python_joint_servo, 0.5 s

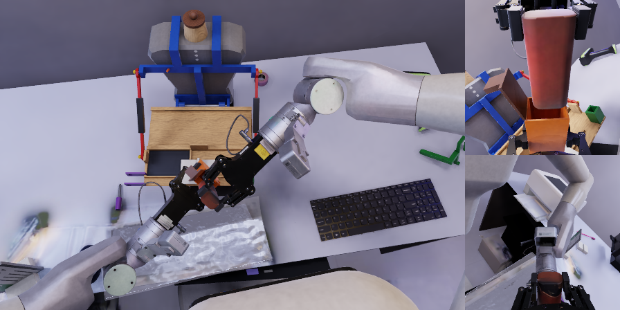R joints 106 40 -126 -98 60 -47 46, 282 28 296, -46 84 -29, 65 54 53, 34. L joints -52 65 106 -117 -14 -22 33, 362 41 184, 61 -79 5, -66 -55 -52, 46. Camera 124 29 848, 38 -9 -92, -22 -98 0
right.servo_j([1.851, 0.694, -2.199, -1.710, 1.040, -0.829, 0.798])
right.gripper.move(0.034)
left.servo_j([-0.913, 1.126, 1.843, -2.039, -0.240, -0.387, 0.569])
left.gripper.move(0.046)

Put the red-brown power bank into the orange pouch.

right.servo_j([1.790, 0.684, -2.165, -1.642, 1.062, -0.872, 0.856])
right.gripper.move(0.000)
left.gripper.move(0.000)
